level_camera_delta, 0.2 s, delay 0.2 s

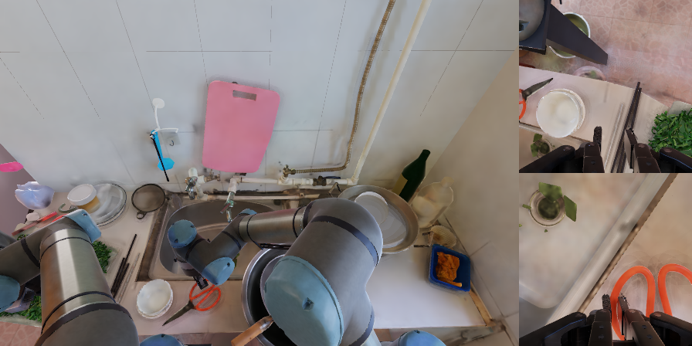R -208 935 385, 0 100 -1, 57 0 -82, 10. L -498 750 276, 19 98 3, -97 19 -17, 27. Camera 982, 0 72 70, 100 0 0

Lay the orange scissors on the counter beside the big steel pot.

R500527499500500500490 L500500500500500500499
